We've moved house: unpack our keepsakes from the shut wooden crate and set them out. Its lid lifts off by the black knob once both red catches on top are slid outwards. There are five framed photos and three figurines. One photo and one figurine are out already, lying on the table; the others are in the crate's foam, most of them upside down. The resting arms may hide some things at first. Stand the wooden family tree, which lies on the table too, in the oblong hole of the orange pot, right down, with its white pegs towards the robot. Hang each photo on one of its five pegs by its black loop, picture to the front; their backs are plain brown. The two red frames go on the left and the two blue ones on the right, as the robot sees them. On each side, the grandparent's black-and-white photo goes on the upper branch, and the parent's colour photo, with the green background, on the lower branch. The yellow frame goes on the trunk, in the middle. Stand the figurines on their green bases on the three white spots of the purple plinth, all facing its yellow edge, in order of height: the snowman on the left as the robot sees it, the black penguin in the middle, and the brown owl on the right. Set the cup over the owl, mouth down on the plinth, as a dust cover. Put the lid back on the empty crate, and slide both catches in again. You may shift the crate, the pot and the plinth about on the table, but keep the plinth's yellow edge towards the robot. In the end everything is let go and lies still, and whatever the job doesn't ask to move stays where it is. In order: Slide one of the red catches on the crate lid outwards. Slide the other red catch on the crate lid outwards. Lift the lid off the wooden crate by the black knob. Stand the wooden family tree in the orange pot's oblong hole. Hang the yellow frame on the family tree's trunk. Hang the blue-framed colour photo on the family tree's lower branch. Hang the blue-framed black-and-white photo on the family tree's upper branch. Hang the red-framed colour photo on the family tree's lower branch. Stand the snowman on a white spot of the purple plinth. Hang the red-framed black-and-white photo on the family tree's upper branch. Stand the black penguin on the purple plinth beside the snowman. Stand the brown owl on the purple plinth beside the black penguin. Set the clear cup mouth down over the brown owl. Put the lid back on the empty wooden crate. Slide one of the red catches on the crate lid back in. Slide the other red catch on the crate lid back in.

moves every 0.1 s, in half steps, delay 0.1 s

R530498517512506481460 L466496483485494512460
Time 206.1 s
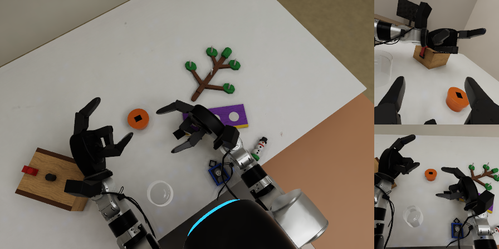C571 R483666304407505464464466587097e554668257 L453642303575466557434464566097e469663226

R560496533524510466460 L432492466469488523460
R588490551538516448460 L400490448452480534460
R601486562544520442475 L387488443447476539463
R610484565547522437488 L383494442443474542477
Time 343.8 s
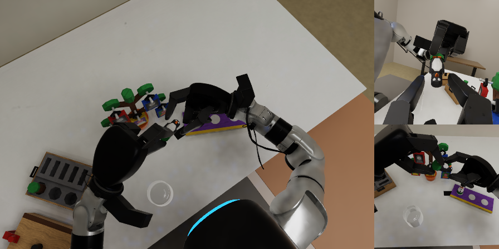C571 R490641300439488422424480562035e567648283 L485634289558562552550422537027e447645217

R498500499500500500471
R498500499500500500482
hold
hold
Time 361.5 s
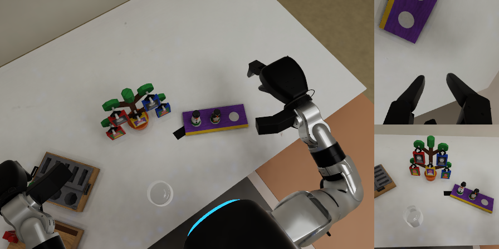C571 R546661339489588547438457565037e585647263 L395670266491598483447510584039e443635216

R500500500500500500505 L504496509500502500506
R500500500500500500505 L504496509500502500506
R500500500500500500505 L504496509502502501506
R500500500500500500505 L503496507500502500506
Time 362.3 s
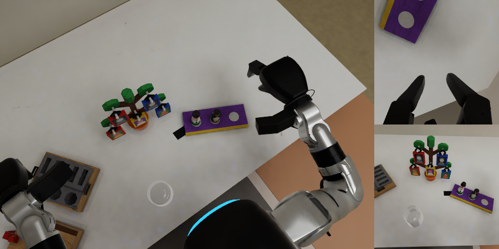C571 R546661339489588547438457565037e585647263 L396669267491598483448509585039e443635216

R500500500500500500505 L500500500500500500506
R500500500500500500505 L499510497500500500506
R500500500500500500505 L499518497501500498506
R500500500500500500505 L498520496501500498506
R500500500500500500505 L498520496501498498506
R500500500500500500505 L498520496500498500506
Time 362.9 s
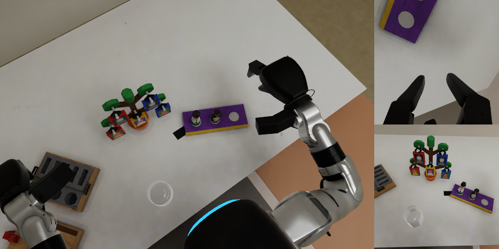C571 R546661339489588547438457565037e585647263 L395672267491598484448509585039e443635216

R500500500500500500505 L498520496500500500506
R500500500500500500505 L496518495500498500506
R500500500500500500505 L498514496498500499506
R500500500500500500505 L499510497498500499506
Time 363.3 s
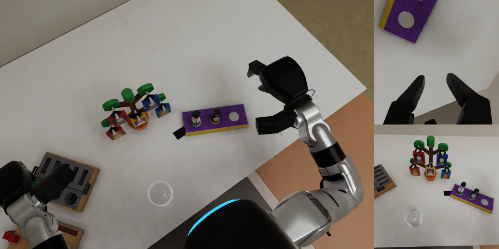C571 R546661339489588547438457565037e585647263 L395674267492598484447509584039e443636216

R500500500500500500505 L499506497500500500506
R500500500500500500505 L500502500500500500506
R500500500500500500505 L502500501500500500506
R500500500500500500505 L502500501500500500506
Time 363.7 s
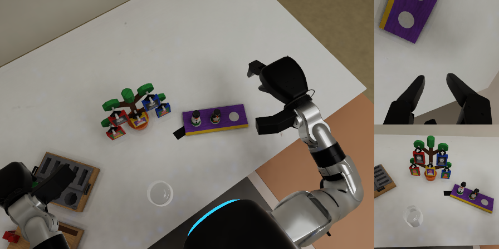C571 R546661339489588547438457565037e585647263 L395675267492598484447510584039e444636216

R500500500500500500505 L502500501500500500506
R500500500500500500505 L500500500500500500506
R500500500500500500505 L500500500500500500506
R500500500500500500505 L500500500500500500478
R500500500500500500505 L500500500500500500477
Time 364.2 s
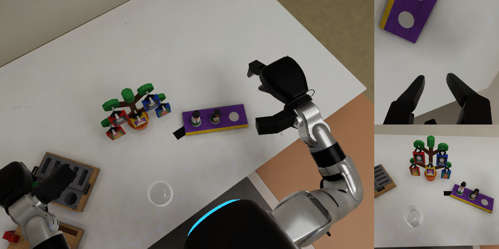C571 R546661339489588547438457565037e585647263 L395675267492598484447510584037e444636217

R500500500500500500505 L500500500500500500485
R500500500500500500505
R500500500500500500505
R500500500500500500505
R480482475508480503505 L500464500500500500506
R458464450517460504505 L501426498
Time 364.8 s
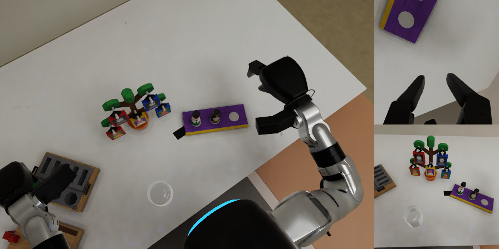C571 R546662338489588547436457564037e586646262 L395674266492598483447510584028e443635216

R434440425526438507505 L503412499
R420424414532426509505 L504420500502500497500
R415426406535422505505 L514440500505502484500
R416432401535422505505 L524452496508504477500
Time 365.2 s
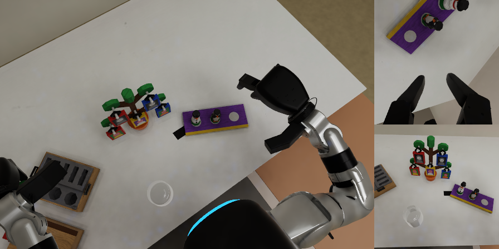C571 R533651324467579552418448526037e588643260 L396660267494598483448511585028e442630216

R417442400536422504505 L546452494515508455500
R419448399537424502505 L565444494518512438500
R421456400540426497505 L584442501520516427500
R421462400539428494505 L595448503519520425500
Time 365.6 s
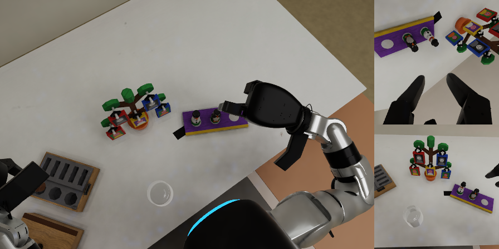C571 R517640305440565548420451466037e587640266 L409650266532595492460521589028e442625216

R419472396537430490505 L604458507518524424500
R419478396536430488505 L610462513518526424500
R419484396537432486505 L618466520518530424500
R421490397538436481505 L621468522518530426500
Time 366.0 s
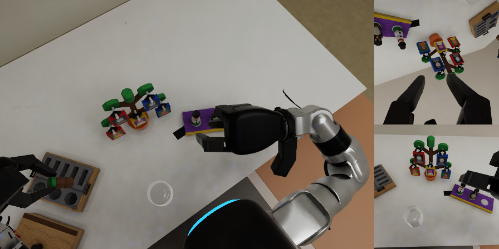C571 R503634289428558538438470427037e581635276 L425645267565575492482526595028e442626217

R426500403533442481505 L628476527518534426500
R430506413530450479505 L634478531517536428500
R447520442515468481505 L639482534518538431500
R460530465504480483505 L641488535517538432500
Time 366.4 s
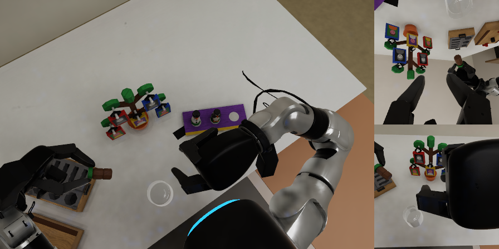C571 R490631273421555528465498406037e570627289 L448643273589542481512519598028e443632221

R464540494494492487505 L623492533518534442500
R455536512497498493505 L602490529516528453500
R468526517496504495505 L557490515510516473500
R483512513497504498505 L525492506506506487500
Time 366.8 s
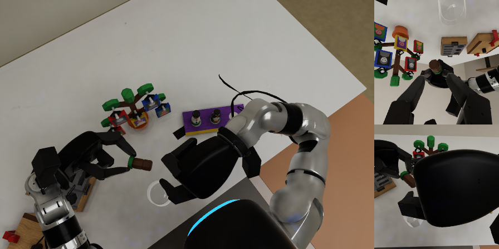C571 R484637272423559524470499405037e562629293 L466643278593517467533505594028e446640225

R495502508498504499505 L504494500
R494498506497502501505 L504496500
R495496504496502502505 L504494500
R496496502494502501505 L504494500
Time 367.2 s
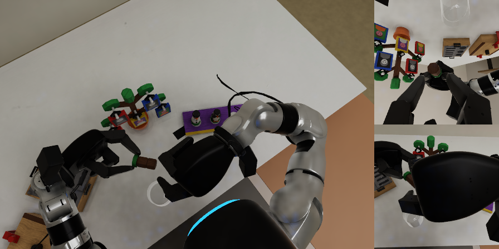C571 R484638272423559525469500405037e561629293 L466643278593516467532504595027e447641225

R496496502497500501505 L503496499
R497496501497500501505
R498498499497500501505
R499500497498498499505
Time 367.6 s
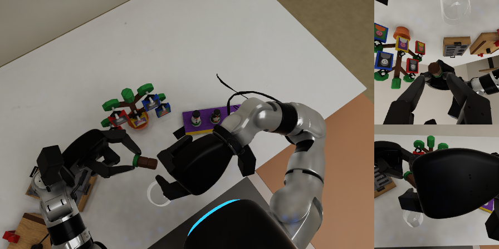C571 R484638273424559525468498405037e561630294 L467642278593515467533503594027e447641225

R499500497500498500505
R501500498500500500505
R501500498500500500505
R500500500500500500505
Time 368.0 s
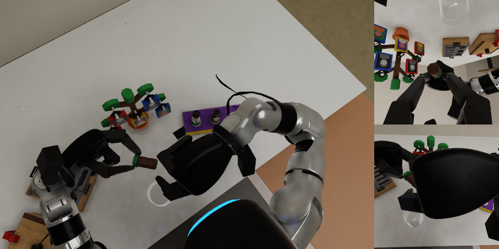C571 R484638273424560524468497405037e561630294 L467642278593515467533503594027e447641225

R500498500500500500505
R500498500502500501505
R501500503486502500505
R498500506471502501505
R497498508460502500505
R497496508457502501505
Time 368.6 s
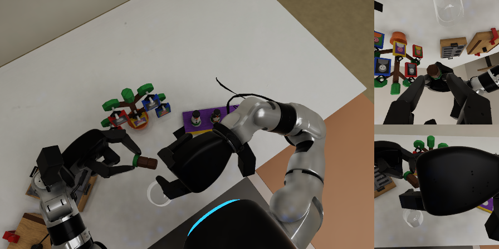C571 R483638273424563515467482407037e561632293 L467642278593515467533503594027e447641225

R500500504460502500505
R499502502463502498505
R493506500475500498505
R488508500486500500505
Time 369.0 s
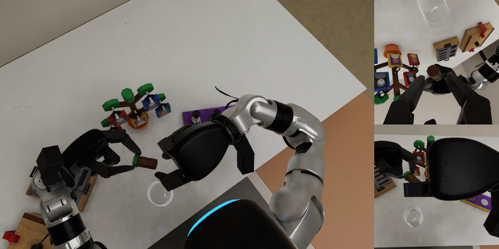C571 R483638274424565505465466412037e561634292 L467642278593515467533503594027e447641225

R487512499493500500505
R487514501498500499505
R487512501498500499505
R487512501498500499505
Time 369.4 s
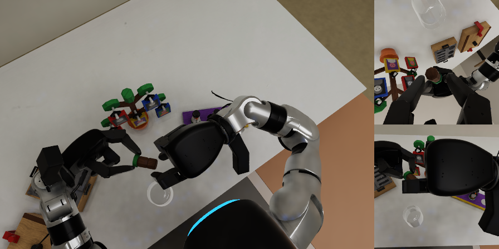C571 R481640275424565503465463414037e559636292 L467642278593515467533503594027e447641225

R491506499499498502505
R496502500499500502505
R498500499500500500505
R499500497500498500505
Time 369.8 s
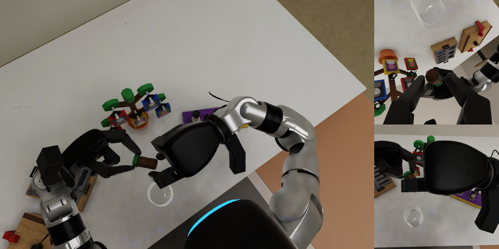C571 R479641275424565502465462414037e558637293 L467642278593515467533503594027e447641225

R500500496500498500505
R500498496500498500505
R500498496502498501505
R500498496500498500505
R499498497500500500475
R501500498500500500475
R500500500500500500484
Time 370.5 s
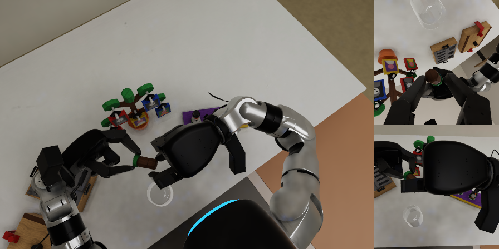C571 R480642275425567504464464414021e558637293 L467642278593515467533503594027e447641225

R499494494
R499494494
R499494494
R499494494
R499494494
R499494494
R499494494
R499494494
R499494494
R499494494
R499494494
R499494494
R499496494 L501500503500500500525
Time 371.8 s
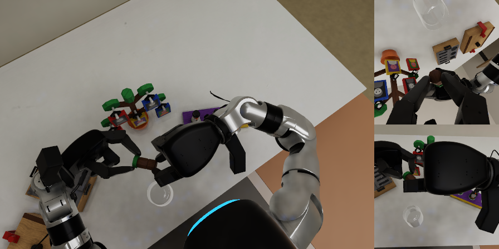C571 R480642275425567503464464414019e558637293 L467642278593515467533503594027e447641225

R499494494 L501500503500500500525
R499496497 L502500501500500500516
R501504506 L500500500500500500512
R501504506 L500500500500500500509
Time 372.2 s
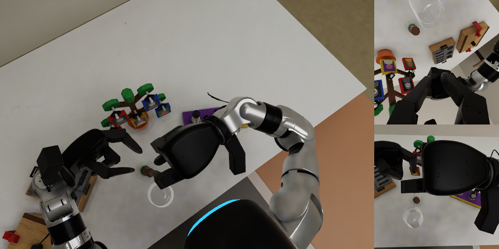C571 R479640274424565501467462414017e558637293 L467642278593515467533502594037e447641226

R501504506 L499500497499502502508
R500504504 L499500497499502502507
R501502503 L500500500500500500506
L498500499500500500506
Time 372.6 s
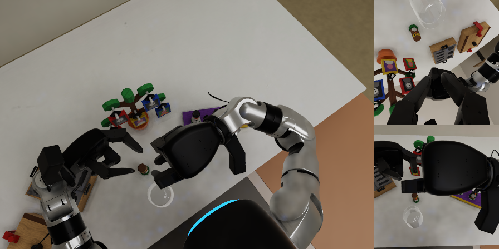C571 R479641274424565501466462414017e559636292 L467642278593515467533503594039e447640227

R519494519489518495500 L470496510500500500506
R540484535479536489500 L445492520500500500506
R559472545468550487500 L438498520498496503506
R563464547462556485500 L446508511495496504506
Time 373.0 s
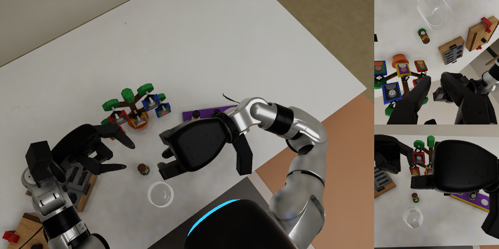C571 R486641280431572509447458427017e568632289 L460640281593516468533500594039e447637230

R565472551459560483500 L457516497497492512506
R566476553456560484500 L463520488499490521506
R567488555456558484500 L459526472503482540506
R563488557457556485500 L453528466507476552506
